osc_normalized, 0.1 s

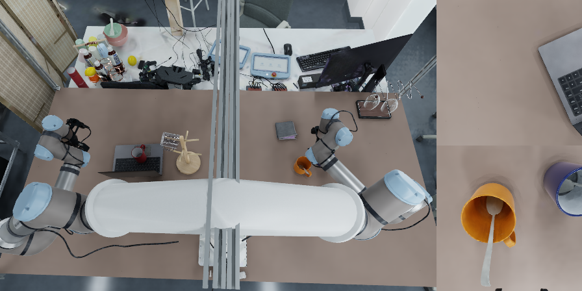R 394 -514 198, -45 -2 -89, 3 -100 1, 43. L 437 788 237, 4 6 -100, -33 -94 -7, 88. Camera -171 -4 1634, 41 2 -91, 2 -100 -1

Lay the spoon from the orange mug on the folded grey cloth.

[0.005, 0.031, 0.002, -0.002, 0.005, -0.004, 0.03, 0.000, 0.000, 0.000, 0.000, 0.000, 0.000, -1.00]
